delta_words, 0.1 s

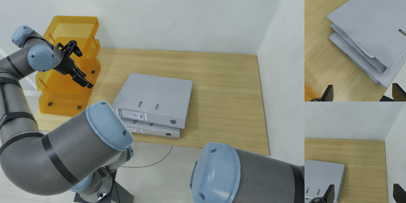R 228 271 484, 3 89 45, 100 2 -10, 88. L -348 733 559, 39 92 3, 54 -20 -81, 87. Camera 979, -8 85 52, 100 9 0

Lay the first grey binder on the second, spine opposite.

L right 16 down 64 near 20 tipnear 2 cw 20 tipright 10
